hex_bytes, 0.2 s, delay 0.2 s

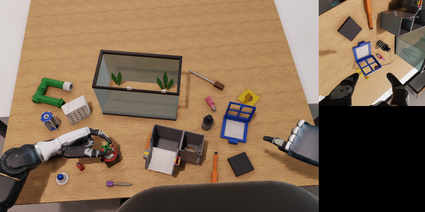R 276 679 245, -37 80 47, -81 -52 25, 45, tips 11 88 175, 12 148 182, -3 97 122, -22 100 124, -41 101 123. L -141 772 264, 92 23 -31, 29 9 95, 26, tips -10 96 175, -10 141 186, 4 98 123, 23 100 124, 41 103 123. Camera 886, 0 89 45, 100 0 0

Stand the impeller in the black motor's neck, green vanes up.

8008008008008008007CA80080080080080080080080080080080080080080080084780580E800800800FFF800800800800800800800800800800800800800800800
